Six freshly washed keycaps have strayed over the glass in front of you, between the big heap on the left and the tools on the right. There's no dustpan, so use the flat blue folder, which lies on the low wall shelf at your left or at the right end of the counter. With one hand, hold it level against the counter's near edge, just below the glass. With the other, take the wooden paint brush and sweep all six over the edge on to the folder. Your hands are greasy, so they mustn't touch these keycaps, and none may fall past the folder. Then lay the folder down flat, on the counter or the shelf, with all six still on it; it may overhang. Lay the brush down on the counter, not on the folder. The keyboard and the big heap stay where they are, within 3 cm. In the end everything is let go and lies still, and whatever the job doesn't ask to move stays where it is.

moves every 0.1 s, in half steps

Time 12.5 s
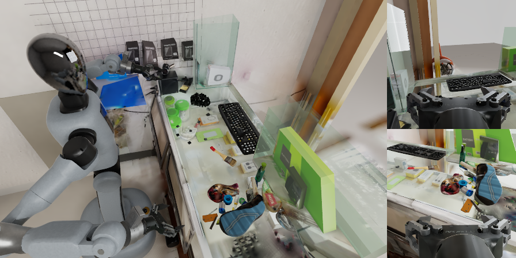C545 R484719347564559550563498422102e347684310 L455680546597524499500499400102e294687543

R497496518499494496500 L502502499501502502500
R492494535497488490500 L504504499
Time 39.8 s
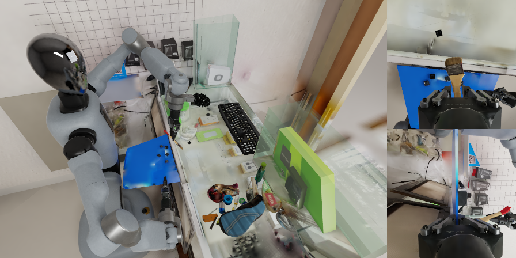C545 R461747411487500599500400500004e437667309 L473718451491598480543485411023e421620530

L581510599517506473490e477484513
L564522577512504480490
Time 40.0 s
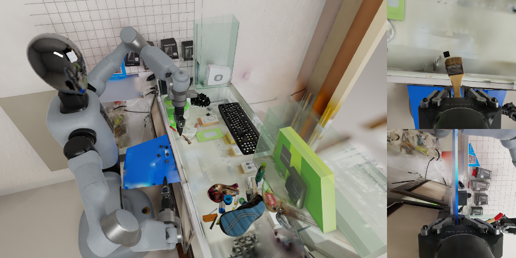C545 R461747411487500599500400500004e437667309 L479719458498599485539486409023e419619531

L551530565509502485490
L531528541505502491490
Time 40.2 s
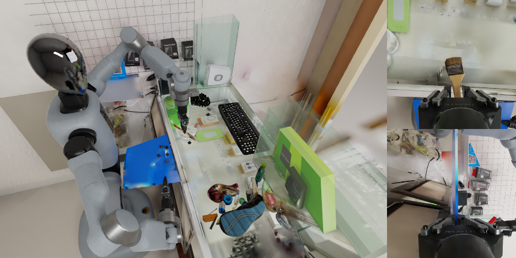C545 R461747411487500599500400500004e437667309 L485722465504599488537487408023e419620532

L516520526
L506508511
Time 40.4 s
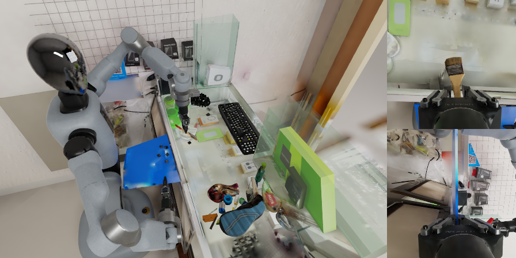C545 R461747411487500599500400500004e437667309 L487724467506599489537488408023e419621533

L502504506
hold
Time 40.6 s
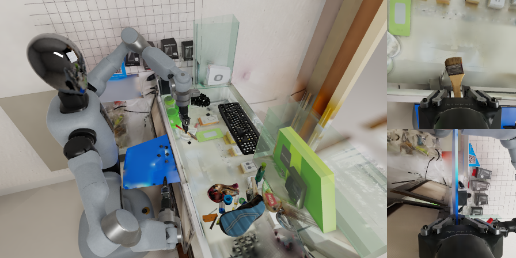C545 R461747411487500599500400500004e437667309 L487724468506599489537488408023e419621533

hold
L500506503
L500514503
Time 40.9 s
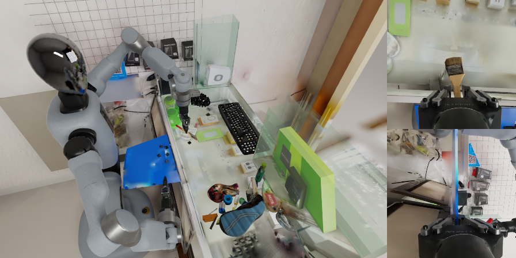C545 R461747411487500599500400500004e437667309 L488725468506599489537487408023e419621533

L492522499
L485526494498500501490
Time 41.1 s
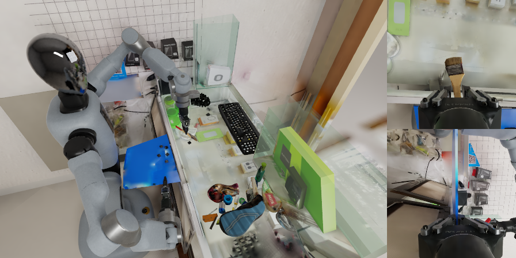C545 R461747411487500599500400500004e437667309 L487726468506599489537487408023e419622533

L472514484496502508490
L462502479495502512490e498490494
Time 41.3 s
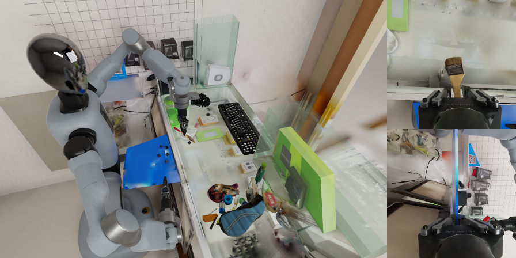C545 R461747411487500599500400500004e437667309 L484728466502599487537487408023e420622534

L457494473495502512490e496490495
L454492473495502512490
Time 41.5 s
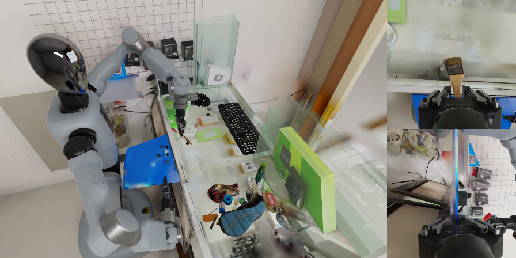C545 R461747411487500599500400500004e437667309 L479728463498599485537486408023e419621533

L441492463490502516490
L432490458488502520490
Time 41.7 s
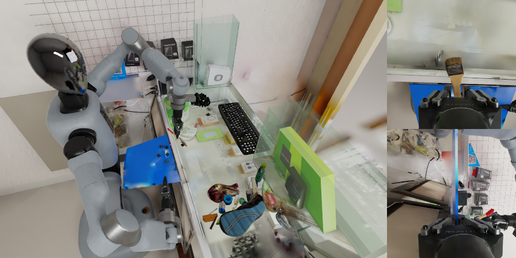C545 R461747411487500599500400500004e437667309 L473727459491598481538485409023e419622533

L431492461489502522490
L435494462490502519490
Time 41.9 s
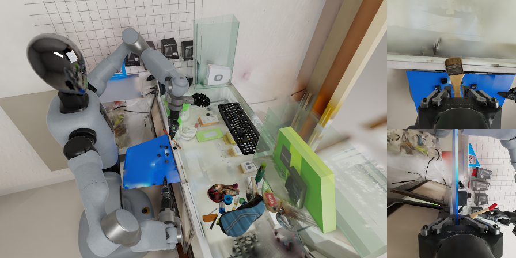C545 R461747411487500599500400500004e437667309 L466726455484596477539485409023e420622534

L442498467491502518490e507522512
L446498469491502518490e509526514
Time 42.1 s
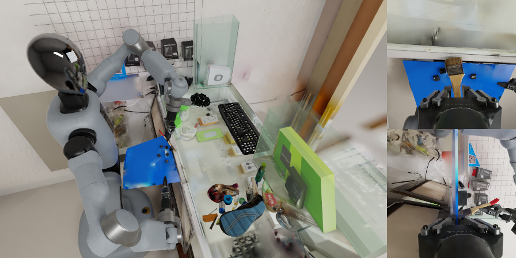C545 R461747411487500599500400500004e437667309 L460725452478594474539484409023e420624535

L452496470490500516490
L453492471491500515490
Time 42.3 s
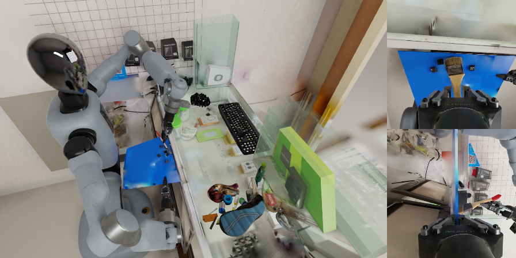C545 R461747411487500599500400500004e437667309 L456725449473592471540483410023e421626535

L461470478495500509490
L469450481
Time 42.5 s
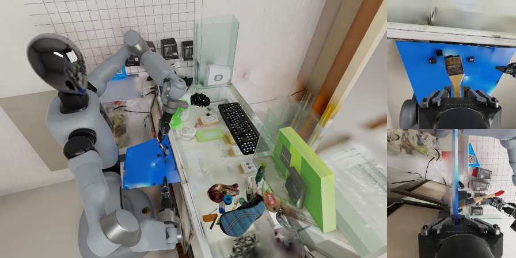C545 R461747411487500599500400500004e437667309 L452722447470590470540483410023e420625536

L481436487
L486436493
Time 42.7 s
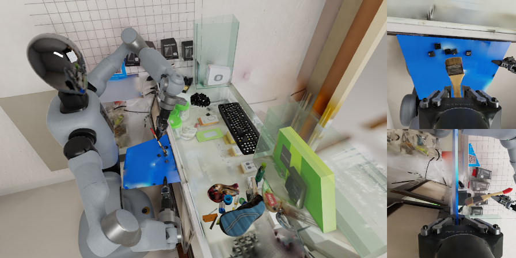C545 R461747411487500599500400500004e437667309 L450715446470590470540483410023e418622536

L495452497
L500468497
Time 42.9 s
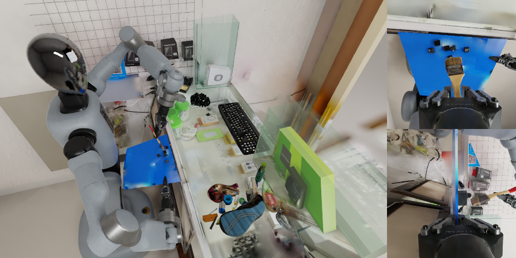C545 R461747411487500599500400500004e437667309 L449711445470590470540483410023e417621536

L502484499
L502492499
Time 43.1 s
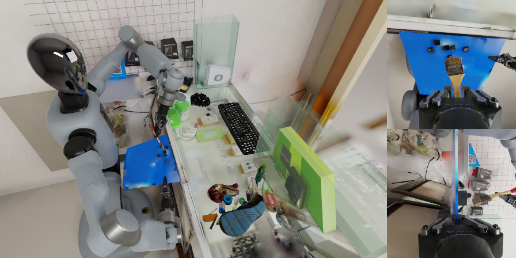C545 R461747411487500599500400500004e437667309 L449710445470590470540483410023e416620535

hold
hold
R498500501 L500498500499490508490
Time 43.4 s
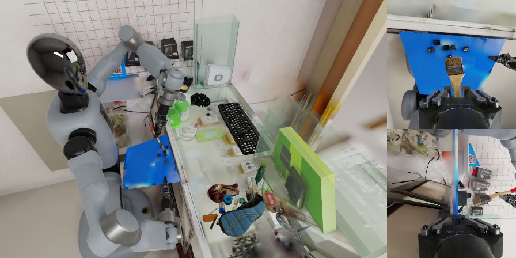C545 R461747411487500599500400500004e437667309 L450710445470590470540483410023e416620535

R497498500 L501498502496482514490
R494494499 L508502506493464526490
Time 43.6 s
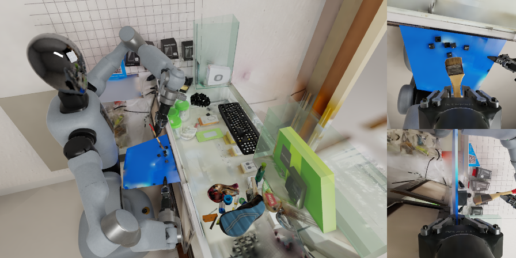C545 R461747411487501599500400501004e437667309 L449709445466587464550485415023e416621537

R492488499 L509502508492448538490e496512517
R492480499 L515506511492442543490e491510520
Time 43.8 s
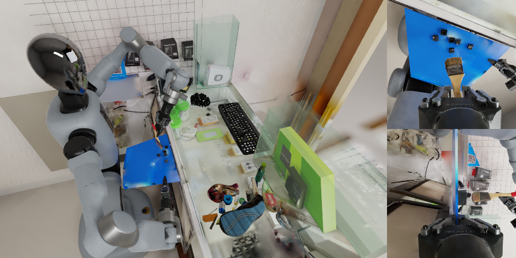C545 R461746411487501599500400501004e436667308 L450709445462582457564489424023e416623538

R494474499 L516504513492440543490
R496476501 L516504513493438545490
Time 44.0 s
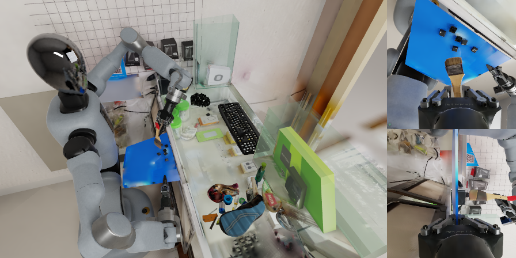C545 R461743410488500599500400500004e432666306 L452708446461572442584501445023e414625543

R494480502500500500496 L513504510491438546490
R496490501500512500496 L509506508490438544490
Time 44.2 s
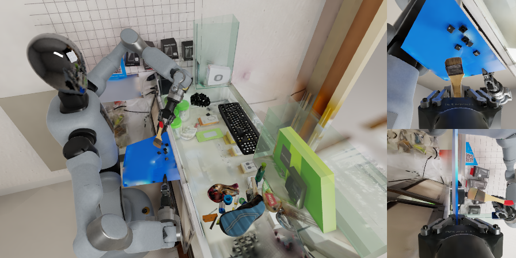C545 R462741410490501599499400501004e428666304 L454708446465563431593514466023e411628548

R498494501500522500496 L506508511491440546490
R498496501500524503496 L502506509490440547490e453516544
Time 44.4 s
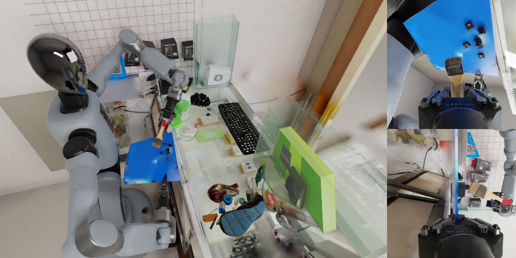C545 R463741410499501600499400501004e422667301 L456707447472555421595530487023e406631553

R500494503501522502496 L504506507490440547490
R500496503503522500496 L503506510491442546490
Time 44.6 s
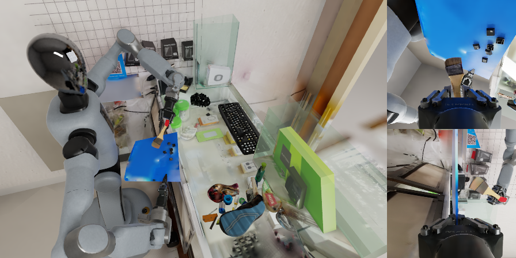C545 R464741410506501600499400501004e417668299 L457708448480549415591542503023e402632556

R498498504501524502496 L504506507490442544490
R497500503501524502496 L502506509490442544490
